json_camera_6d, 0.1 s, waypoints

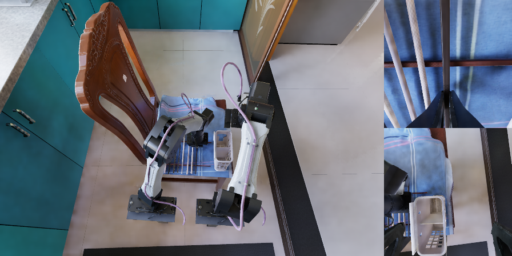R 190 -27 776, 4 4 100, 100 7 -4, 90. L 27 94 1039, 1 53 85, 100 4 -4, 5. Camera 970, 0 -50 -87
{"right": {"position": [0.190, -0.027, 0.776], "rotation": [0.074, -0.997, 0.039, 0.997, 0.072, -0.040], "gripper": 0.090}, "left": {"position": [0.027, 0.094, 1.039], "rotation": [0.060, -0.845, 0.532, 0.998, 0.045, -0.042], "gripper": 0.005}}

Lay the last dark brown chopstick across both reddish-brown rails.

{"right": {"position": [0.190, -0.027, 0.776], "rotation": [0.074, -0.997, 0.038, 0.997, 0.072, -0.040], "gripper": 0.090}, "left": {"position": [0.026, 0.093, 1.042], "rotation": [0.052, -0.862, 0.505, 0.999, 0.043, -0.028], "gripper": 0.000}}
